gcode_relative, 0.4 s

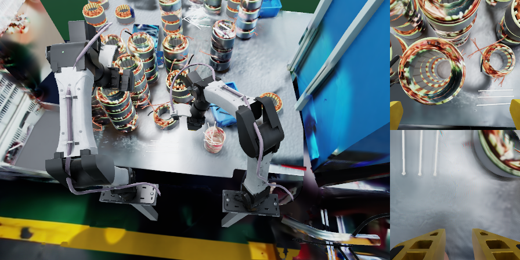R 278 22 91, -7 28 -96, 99 15 -3, 22. L 278 273 318, 47 1 -88, 1 -100 -1, 94. Camera -177 -14 878, 48 2 -88, 8 -100 2

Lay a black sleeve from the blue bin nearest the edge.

T1 G91 G1 X34.7 Y-26.7 Z6.7 A-1.5 B-1.2 C3.7 S21.7
